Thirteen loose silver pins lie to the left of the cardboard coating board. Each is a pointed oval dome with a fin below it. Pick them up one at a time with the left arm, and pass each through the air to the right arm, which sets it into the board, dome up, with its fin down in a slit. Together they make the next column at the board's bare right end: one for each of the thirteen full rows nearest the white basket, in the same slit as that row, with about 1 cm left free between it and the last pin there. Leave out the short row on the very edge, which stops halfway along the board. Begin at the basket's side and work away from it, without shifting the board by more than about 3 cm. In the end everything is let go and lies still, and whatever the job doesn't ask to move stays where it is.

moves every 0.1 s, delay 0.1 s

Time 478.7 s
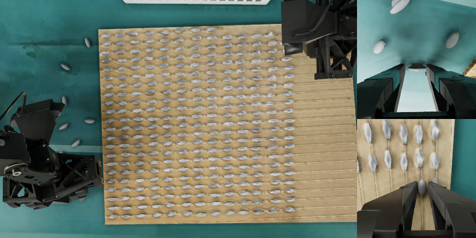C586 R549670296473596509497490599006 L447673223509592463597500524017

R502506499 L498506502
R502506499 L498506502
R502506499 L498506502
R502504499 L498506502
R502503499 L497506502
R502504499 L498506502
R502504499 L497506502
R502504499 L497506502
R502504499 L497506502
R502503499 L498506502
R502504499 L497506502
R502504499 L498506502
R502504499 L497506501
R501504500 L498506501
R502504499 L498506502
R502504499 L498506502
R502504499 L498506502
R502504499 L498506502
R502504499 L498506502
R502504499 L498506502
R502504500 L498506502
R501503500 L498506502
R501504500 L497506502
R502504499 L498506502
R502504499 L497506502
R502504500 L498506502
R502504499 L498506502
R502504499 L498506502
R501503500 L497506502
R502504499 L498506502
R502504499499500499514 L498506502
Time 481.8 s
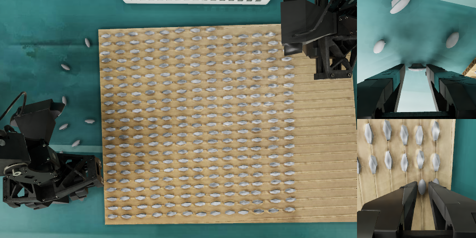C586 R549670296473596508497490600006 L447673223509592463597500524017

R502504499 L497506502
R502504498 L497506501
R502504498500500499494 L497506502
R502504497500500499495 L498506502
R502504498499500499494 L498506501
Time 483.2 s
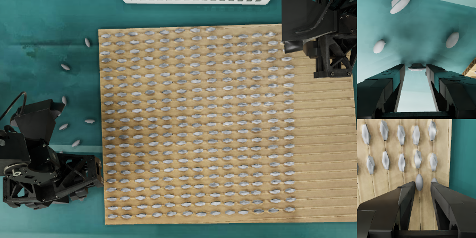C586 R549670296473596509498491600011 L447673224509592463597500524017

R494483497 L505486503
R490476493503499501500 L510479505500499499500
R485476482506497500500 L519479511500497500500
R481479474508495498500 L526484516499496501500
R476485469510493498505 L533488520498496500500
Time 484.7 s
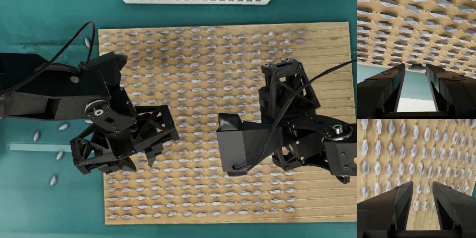C586 R527655267477590536482459590015 L481659240516590458594500535017

R473492475511495499500 L534493520498495499500
R470491474511494500500 L530494519498495500500
R469490474512495500500 L528494516499496499500
R473491477510496500500 L523495514499497499500
R471490477511495500500 L517496511
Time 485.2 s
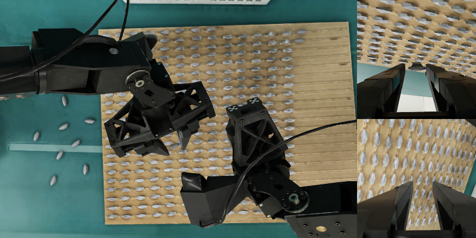C586 R516652256475584548475446581015 L494656247519588457592500540017

R470489479511495501500 L513496510
R472490481510495501500 L510497508
R476492483509496501500 L506499506
R478494487508496501500 L504499505
R481495489507496501500 L503499504
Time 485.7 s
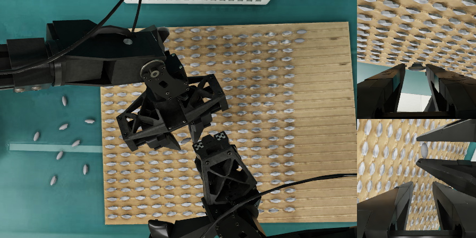C586 R505649248472577558471436571015 L498655248520588457591500541017

R486495492505497501500 L503498504
R488497496504498502500 L501499504
R490499500503499501500 L500500503
R490500500503499502500 L499500502
R492499501 L499500502
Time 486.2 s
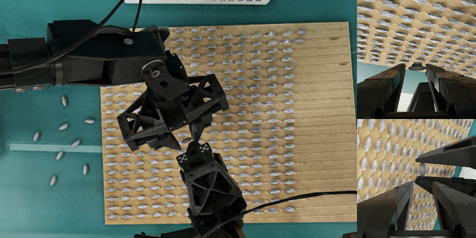C586 R500649247470573561469432566015 L498655249520588457591500541017

R495501502 L499500502
R497502503501500501500 L498500501
R498502502 L498501501
R498501503 L498500502
R499500502 L498500502
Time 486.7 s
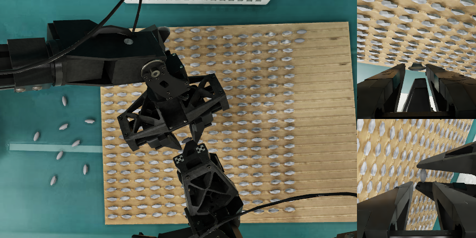C586 R499650247470573562469431565015 L498655249520588457591499541017

R498499502 L498500502
R499498502 L499500502
R499499502
R498498501
R498498502 L499500502
R498498501 L498500502
R498498502 L499499502
R498499502
R498498501
R498498501
R498498501 L500498501
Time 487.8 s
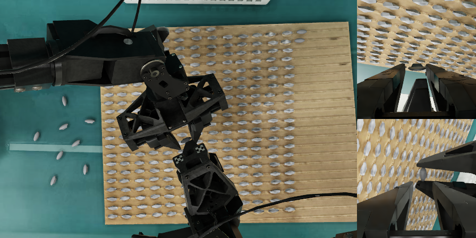C586 R499650247470572562469431565015 L498655249520588457591500541017

R498498501
R499498500
R498498501
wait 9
R500501499499500499500 L500499499
R502503498 L501498497499500500500
R502503497498499498500 L502496495497500499500
R503504497498499498500 L504495492495500498500
R502503498 L505494492495500498500
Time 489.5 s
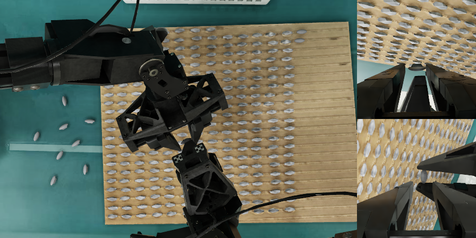C586 R499650247470573562469432566015 L498654248521587455591500542017

R502501499 L504495493496501498500
R502502500 L504495493496501498500
R502501500 L504496495497501498500
L505495495497500497500
R502501500 L504496495497500498500
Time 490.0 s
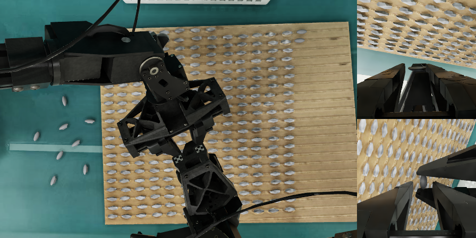C586 R499650246470573561469432566015 L499652245523583450590501543017

R502501500 L503497496
L503498498
L502499500
R502501500 L503498499
R502501499 L502499499
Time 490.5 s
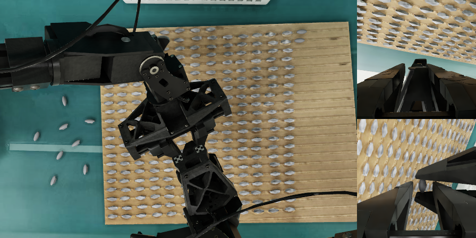C586 R499650246470574561469432566015 L500652244523582449590502544017

L502499499
R502501501 L502499500
L502499500
L502499499
L502499500
L503499500
L502499500
L502499500
L502499499
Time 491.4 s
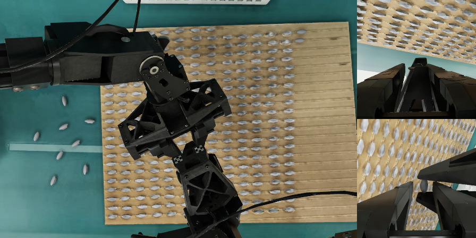C586 R499651246470574561467433566015 L500652244524582448590502544017

L502499499
L502499499
L502499500
L502499499
L502499499
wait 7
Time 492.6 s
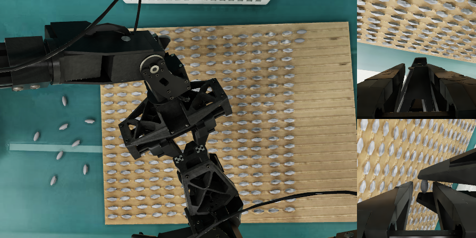C586 R500650246470574561468433566015 L500651244524582448590501543017

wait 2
R499501500 L500502500
R499500501501500500500 L500501501501500499500
R498499501502499501500 L500502501
R498499502 L499503501
R498499500501499501495 L498503501
R497498500501499501495 L498502500
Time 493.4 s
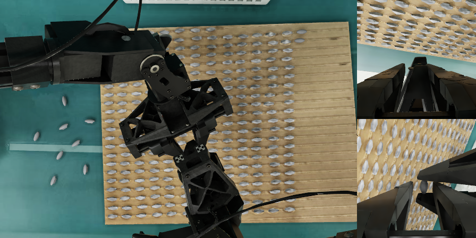C586 R500650247470573561467432565014 L500651245524582449591500542017

R498500499500500500495
R498500499500500500495 L498502499
R499501498500500500495 L498502500
R498501498500499500495 L498501500
R498500498500499501495 L498501499
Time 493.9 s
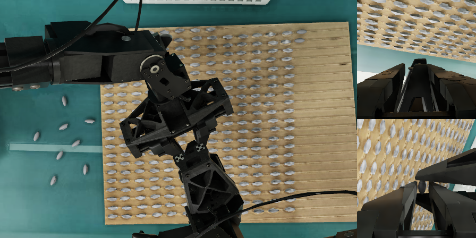C586 R500650247470573562467431565006 L500651245525583449591499542017

R497500497500499501495 L498502500
R498500498500499501495 L498502500
R498500498500499501507 L498501500
R498500498 L498501500
R498500498 L498502499
R498500498 L498502500
R498500498 L498501499
R498500498 L498501500
R498499498 L498501500
R498500498 L498501500
R498500497 L498502500
R498499498 L499501499
R498500498 L498502499
R498500498 L498502499
R498499498 L498501499
R498499498 L498502499
R498499498 L498501500
R498500498 L498502500
R498500498 L498501499
R498500499 L498501500
R498499498 L498501500500500501514
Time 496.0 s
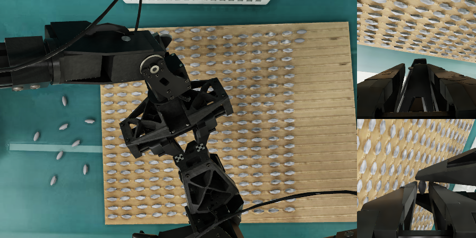C586 R500650247470573562467431565006 L500652245525583449591499542017

R498499498 L499501500500500501512
R498500498 L498501500500500501506
hold
L498501500
L499501501
R500495496 L500496503501500500500
R501490494499499501500 L501491506501500498500
R507487491499500501500 L496491509501498499500
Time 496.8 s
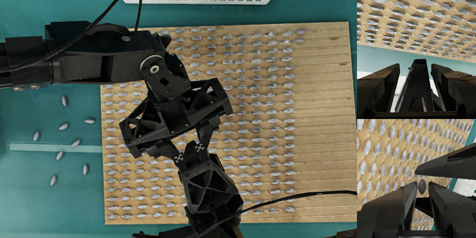C586 R500650247470573562467431565006 L500652245524583449591499542029

R514484489498500500500 L493490512501496500500
R522491493496502498500 L487494517501492501500
R527497500493504497500 L483499520502488502500
R532506509491506496500 L480503522502484502500
R535510515490507496500 L478506523502481502500
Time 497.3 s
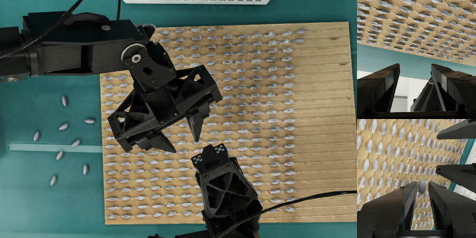C586 R507647246474577558468436570006 L497650249528583452586499550029

R527509515492506497500 L482506518502485502500
R526510517492506497500 L482507518502485502500
R530512517490506497500 L479509520502484502500
R526511517491505497500 L481508519502485502500
R526511519491505497500 L481508521502484502500
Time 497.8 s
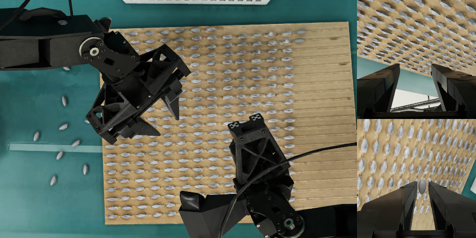C586 R521652254483586549474448582006 L489652258538585463571499571029

R528512521490506497500 L478510520501483503500
R525511520491506497500 L480509518501485503500
R525512523491506497500 L479509519501485503500
R526514525490506497500 L479509520501484503500
R523512525491506498500 L480509519501484503500
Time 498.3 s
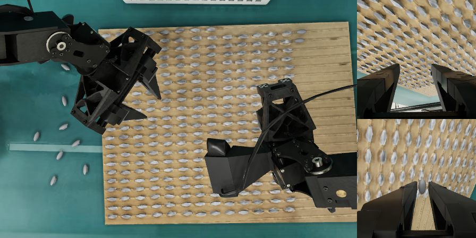C586 R532656264490592538479461590006 L482655265543587474552500585029

R522512526491506498500 L479510519501484503500
R523513527490506498500 L478510519501484503500
R522513527490506498500 L478511518501485503500
R521513530490506498500 L478511518501485504500
R521513530490506498500 L478511519501484504500
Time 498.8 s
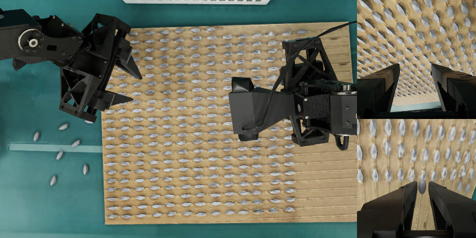C586 R541660276495596527486473595006 L475658272545588484533500594029

R519512528490506499500 L478511517501485504500
R518514527490506499500 L475512520500483504500
R518517526490506498500 L472513523500480504500
R515520520492505498500 L470514526500477504500
R511520513494504498500 L469515526500477505500
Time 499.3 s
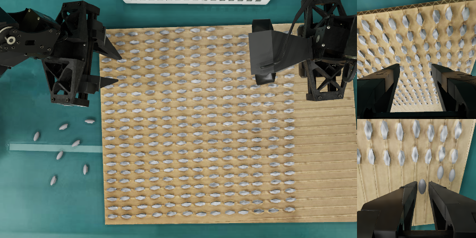C586 R549665291498599514495486599006 L466661282544590498503501600029

R505516504496502499500 L469514525500478505500
R504513499497501499500 L470513523500480505500
R503510497 L479510515500487504500
R502508497 L482512511500490504500
R503508498 L483514509499491504500
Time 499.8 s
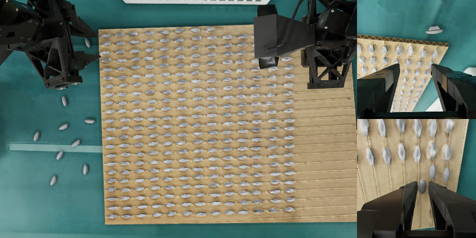C586 R550667292498599512497488599006 L457664290540591509477501597029

R502508498 L483515509499491504500
R499502499500499499500 L485516506499493503500
R498501499500499500500 L487517503498496503500
R497499499 L489517502498497503500
R497499499 L490515501498497503500
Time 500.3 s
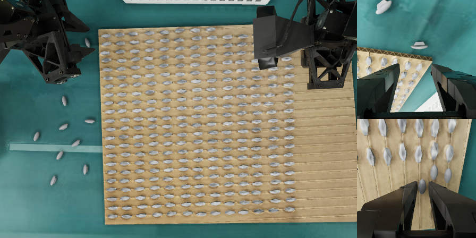C586 R551668292498599511496488599006 L454667294538592513468500595029

R497499500 L493513500499498503500
R496499500 L493512499499499503500
R497499500 L493511498499500503500
R496499500 L493510497498500503500
R496499500 L495507497499500502500
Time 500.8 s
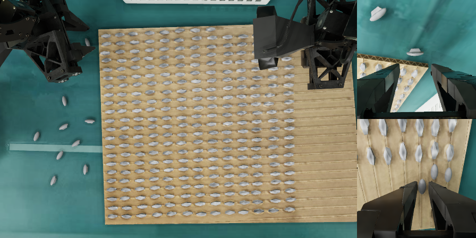C586 R551668292499599511496489599006 L453669295537592513466500594029

R496499500 L497505497
R496498500 L497504497
R496499499 L497504497
R497499500 L497504498
R496498500 L497504498
